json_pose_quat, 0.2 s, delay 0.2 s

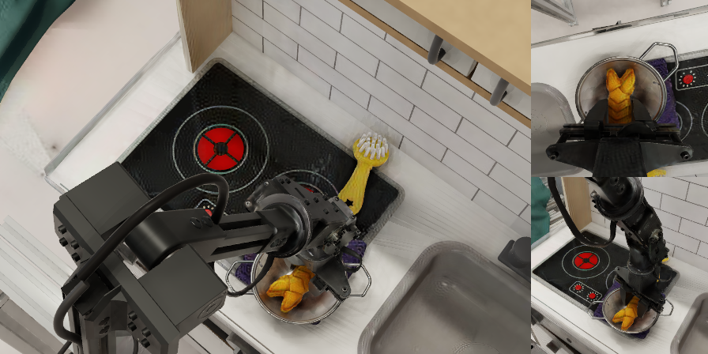R 234 -39 38, 1 -1 -100, 17 99 -1, 27. Camera 27 -151 878, 28 23 -93, 64 -77 0
{"arm": {"position": [0.234, -0.039, 0.038], "rotation": [0.006, 0.086, 0.996, -0.004], "gripper": 0.027}}

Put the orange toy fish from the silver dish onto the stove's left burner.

{"arm": {"position": [0.238, -0.031, 0.083], "rotation": [0.021, 0.087, 0.996, -0.005], "gripper": 0.000}}
